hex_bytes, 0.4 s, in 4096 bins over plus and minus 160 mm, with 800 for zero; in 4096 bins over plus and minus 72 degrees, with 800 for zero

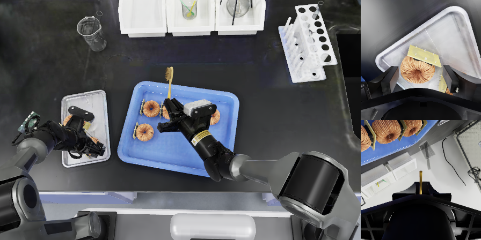R -72 711 327, -56 16 81, -75 -51 -41, 4. L -337 829 254, 8 98 21, -92 -1 39, 74. Camera 856, -6 93 36, 100 7 0

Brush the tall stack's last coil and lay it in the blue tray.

8007FB800800800800FFF7FF8027FC800800800215
